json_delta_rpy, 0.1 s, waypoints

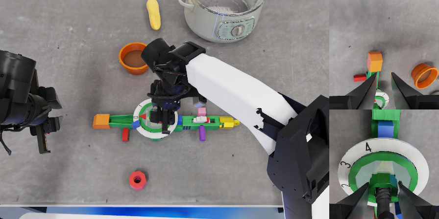R 321 22 73, -1 25 -97, -100 -3 0, 34. L 271 232 163, 41 -13 -90, 90 21 38, 18. Camera 4 -1 706, 46 0 -89, 3 -100 2

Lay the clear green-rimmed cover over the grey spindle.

{"right": {"position": {"x": 0.3, "y": 0.4, "z": 3.8}, "rotation": {"roll": 0.0, "pitch": 0.2, "yaw": 0.6}, "grip": 0.00}, "left": {"position": {"x": 0.3, "y": -0.2, "z": 0.3}, "rotation": {"roll": 0.3, "pitch": -0.1, "yaw": 0.0}, "grip": 0.21}}
